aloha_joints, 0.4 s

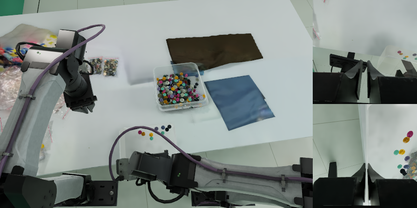R joints 78 69 40 -35 12 -22, 97 -4 360, 30 36 -88, 94 6 34, 2. L joints -6 82 80 -79 -3 -22, 234 203 479, 17 4 -99, 28 -96 0, 9. Camera -22 6 1080, 41 -1 -91, 0 -100 2
[-0.106, 1.426, 1.401, -1.385, -0.059, -0.383, 0.11, 1.361, 1.210, 0.695, -0.617, 0.216, -0.380, 0.02]

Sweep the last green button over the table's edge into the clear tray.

[-0.106, 1.426, 1.401, -1.385, -0.059, -0.384, 0.12, 1.205, 1.437, 0.842, -0.461, -0.035, -0.504, 0.00]
